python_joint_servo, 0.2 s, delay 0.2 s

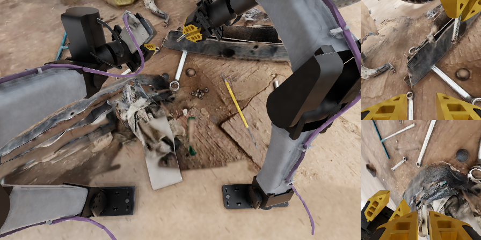R joints 11 125 125 -70 -43 39, 453 -36 222, 12 72 -68, -28 -63 -72, 6. L joints -10 93 53 14 30 37, 435 79 205, 68 -63 -37, -73 -57 -38, 24. Camera 59 4 584, 33 -3 -94, -3 -100 2
right.servo_j([0.186, 2.178, 2.190, -1.219, -0.756, 0.676])
right.gripper.move(0.006)
left.servo_j([-0.180, 1.621, 0.932, 0.247, 0.523, 0.649])
left.gripper.move(0.024)

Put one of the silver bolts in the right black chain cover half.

right.servo_j([0.043, 2.284, 2.295, -1.156, -0.574, 0.263])
right.gripper.move(0.000)
left.servo_j([-0.034, 1.866, 1.420, -0.355, 0.401, 0.467])
left.gripper.move(0.031)
